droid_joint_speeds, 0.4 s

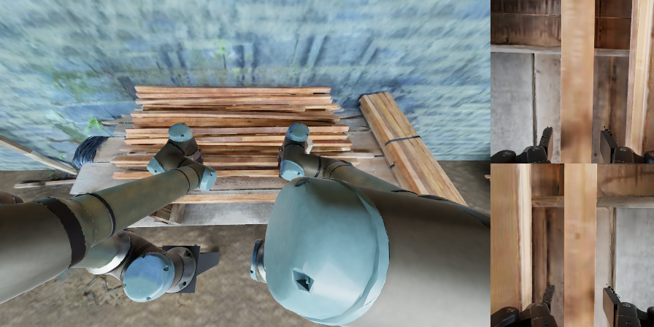R joints 77 -85 132 -138 -90 -103, 425 -209 105, 0 0 -100, -100 -2 0, 48. L joints 65 -85 132 -137 -91 65, 419 202 103, -1 0 -100, 100 2 -1, 49. Camera 66 -27 826, 49 0 -87, 0 -100 0

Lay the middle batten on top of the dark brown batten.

[0.00, 0.03, 0.01, -0.04, 0.00, 0.00, 0.45, 0.00, 0.03, 0.01, -0.04, 0.00, 0.00, 0.44]
